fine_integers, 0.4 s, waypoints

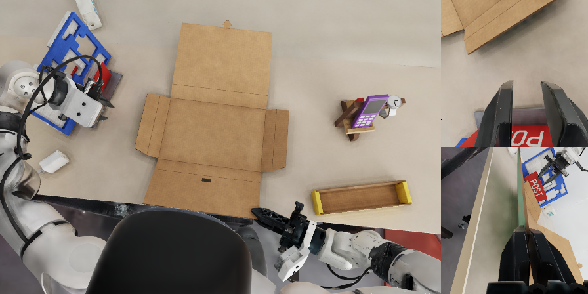R 148 -79 62, 25 95 -17, 48 3 88, 2. L 298 267 72, 15 -46 -87, -87 36 -34, 24. Camera 83 -21 684, 29 6 -96, 19 -98 0
14823,-7896,6151,-8301,-21469,-19276,249,29771,26703,7189,15520,-24876,7372,2360

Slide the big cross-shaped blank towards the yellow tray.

13437,-9381,5881,-8170,-21292,-18917,0,29773,26704,7180,15490,-24877,7365,2354
